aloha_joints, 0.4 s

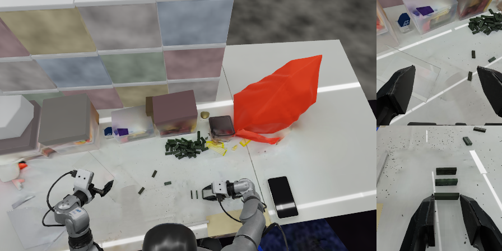R joints -51 -36 108 68 88 -53 71, 249 -103 14, -2 88 -48, 100 1 -2, 31. L joints -19 52 32 -22 4 79 -74, 290 280 177, 71 -33 -62, -36 -93 8, 80. Camera 57 -29 1046, 45 -2 -90, -5 -100 -1
[-0.329, 0.904, 0.559, -0.389, 0.078, 1.376, -1.286, 1.00, -0.898, -0.624, 1.890, 1.187, 1.536, -0.930, 1.235, 0.38]

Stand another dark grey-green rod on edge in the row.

[-0.329, 0.904, 0.559, -0.389, 0.078, 1.376, -1.286, 1.00, -0.899, -0.625, 1.890, 1.188, 1.540, -0.931, 1.241, 0.63]
